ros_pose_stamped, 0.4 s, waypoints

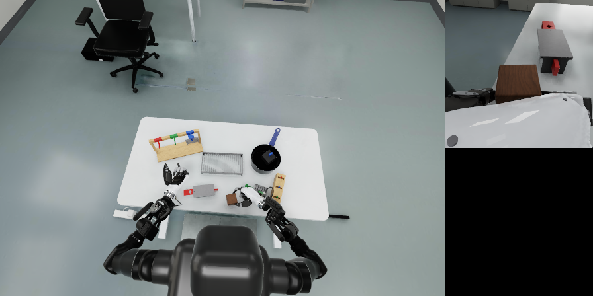R 314 -58 19, -23 88 -41, 97 25 0, 52, tips -53 100 197, -54 186 185, -63 128 153, -84 130 144, -104 131 134. L 448 285 121, 85 53 7, 41 -56 -72, 71, tips 39 107 194, 39 198 188, 56 130 159, 76 134 150, 96 137 141. Camera 67 10 1147, 43 2 -90, 7 -100 2
right_pose: {position: {x: 0.3143, y: -0.0581, z: 0.0194}, orientation: {x: -0.514, y: -0.663, z: -0.331, w: 0.431}}
right_gripper: {position: 0.0519}
right_thumb: {thumb_x: -0.0527, thumb_y: 0.1004, thumb_z: 0.1965}
right_index: {index_x: -0.0541, index_y: 0.1857, index_z: 0.1845}
right_middle: {middle_x: -0.0635, middle_y: 0.1282, middle_z: 0.1525}
right_ring: {ring_x: -0.0839, ring_y: 0.1304, ring_z: 0.1441}
right_little: {little_x: -0.1035, little_y: 0.1309, little_z: 0.1338}
left_pose: {position: {x: 0.4476, y: 0.2849, z: 0.1214}, orientation: {x: -0.678, y: 0.083, z: -0.567, w: 0.460}}
left_gripper: {position: 0.0708}
left_thumb: {thumb_x: 0.0386, thumb_y: 0.1067, thumb_z: 0.1942}
left_index: {index_x: 0.0386, index_y: 0.1977, index_z: 0.1880}
left_middle: {middle_x: 0.0556, middle_y: 0.1304, middle_z: 0.1589}
left_ring: {ring_x: 0.0756, ring_y: 0.1344, ring_z: 0.1500}
left_little: {little_x: 0.0955, little_y: 0.1373, little_z: 0.1407}

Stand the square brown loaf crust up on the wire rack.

right_pose: {position: {x: 0.3444, y: -0.0231, z: 0.1260}, orientation: {x: -0.401, y: -0.584, z: -0.484, w: 0.514}}
right_gripper: {position: 0.0033}
right_index: {index_x: -0.0541, index_y: 0.1856, index_z: 0.1846}
left_pose: {position: {x: 0.4476, y: 0.2850, z: 0.1212}, orientation: {x: -0.678, y: 0.084, z: -0.567, w: 0.460}}
left_gripper: {position: 0.0748}
left_thumb: {thumb_x: 0.0386, thumb_y: 0.1073, thumb_z: 0.1942}
left_index: {index_x: 0.0387, index_y: 0.1976, index_z: 0.1881}
